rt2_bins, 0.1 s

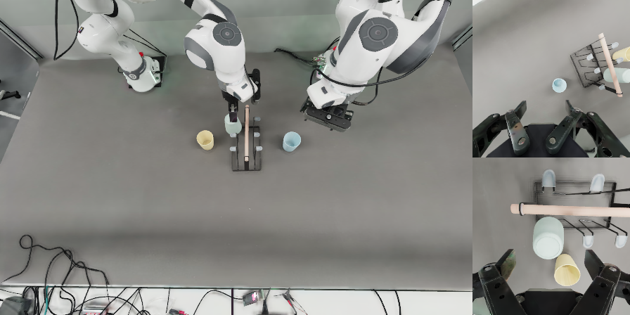R 345 -6 222, 0 -1 -100, 100 0 0, 85. L 442 292 290, -1 1 -100, -41 -91 0, 85. Camera 802 33 940, -34 -4 -94, 0 100 -4

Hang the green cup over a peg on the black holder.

0 128 128 128 128 128 128 0 128 128 128 128 128 128 0
